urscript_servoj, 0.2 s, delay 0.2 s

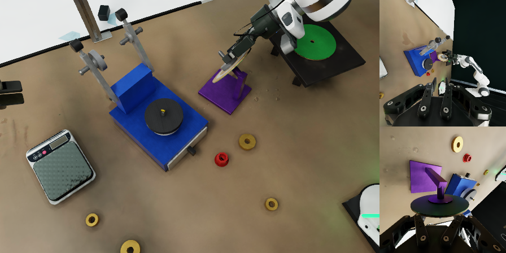R joints -7 16 15 -125 61 135 105, 566 -318 170, 9 68 -72, -61 61 50, 74. L joints 22 -7 -37 -127 -78 113 25, 496 179 396, 1 -91 -42, 1 -42 91, 30. Camera 136 4 788, 39 -18 -90, -42 -91 0
servoj([-0.1146, 0.2731, 0.2696, -2.1837, 1.0612, 2.3537, 1.8336]) # right
rq_move(46) # right
servoj([0.3889, -0.1152, -0.6511, -2.2135, -1.3616, 1.9777, 0.4430]) # left
rq_move(171) # left

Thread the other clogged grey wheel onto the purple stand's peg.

servoj([-0.0954, 0.1593, 0.2785, -2.2195, 1.0414, 2.3852, 1.7811]) # right
rq_move(170) # left
